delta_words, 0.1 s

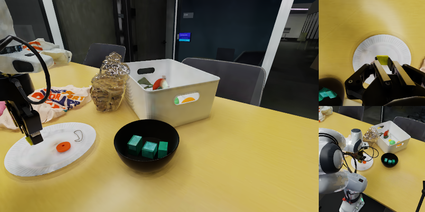R -317 257 318, 0 100 0, -80 0 60, 32. Camera 332, 0 47 88, 100 -1 0

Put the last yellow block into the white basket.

R right 44 up 38 away 41 cw 4 close 32
